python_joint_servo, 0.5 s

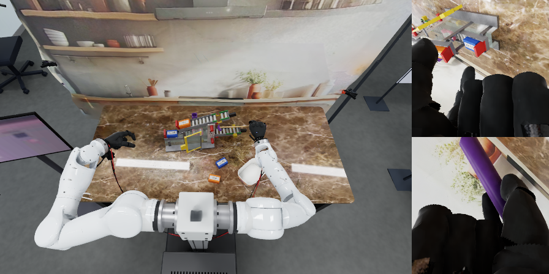R joints -72 -45 54 -80 -78 19 -16, 599 -315 169, 67 19 -72, -74 4 -67, 18, tips 13 -129 205, 18 -157 188, -24 -127 100, -12 -128 91, 9 -120 81. L joints 130 -23 -126 -106 -18 -1 -33, 398 357 269, 2 -89 -46, 88 24 -42, 45, tips -34 116 205, -20 168 199, -28 125 101, -16 123 93, 2 118 87. Camera -164 -33 1264, 53 1 -85, 3 -100 0
right.servo_j([-1.262, -0.782, 0.935, -1.395, -1.355, 0.324, -0.279])
right.gripper.move(0.018)
right.move_thumb(0.013, -0.129, 0.205)
right.move_index(0.018, -0.157, 0.188)
right.move_middle(-0.024, -0.127, 0.100)
right.move_ring(-0.012, -0.128, 0.091)
right.move_little(0.009, -0.120, 0.081)
left.servo_j([2.275, -0.407, -2.207, -1.845, -0.315, -0.012, -0.585])
left.gripper.move(0.045)
left.move_thumb(-0.034, 0.116, 0.205)
left.move_index(-0.020, 0.168, 0.199)
left.move_middle(-0.028, 0.125, 0.101)
left.move_ring(-0.016, 0.123, 0.093)
left.move_little(0.002, 0.118, 0.087)

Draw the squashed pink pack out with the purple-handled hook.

right.servo_j([-1.150, -0.903, 0.851, -1.138, -1.568, 0.479, -0.284])
right.gripper.move(0.000)
left.gripper.move(0.048)
left.move_index(-0.020, 0.167, 0.199)
left.move_little(0.002, 0.118, 0.086)
